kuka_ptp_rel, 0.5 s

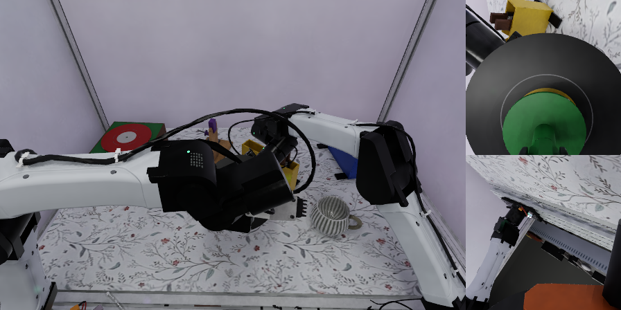R joints 38 137 125 -79 -63 49, 274 4 159, -57 70 -43, -43 -70 -56, 20. L joints -82 107 104 -62 -43 29, 181 -9 246, 70 -20 -68, -68 9 -73, 20. Camera -166 -6 654, 76 3 -65, 3 -100 -2

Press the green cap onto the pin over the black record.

R: PTP_REL {A1 -0.29, A2 -0.95, A3 -1.67, A4 1.96, A5 0.03, A6 0.98}
R: GRIP(0.0)
L: PTP_REL {A1 0.11, A2 -0.05, A3 -0.34, A4 0.32, A5 -0.01, A6 0.13}
L: GRIP(0.0)
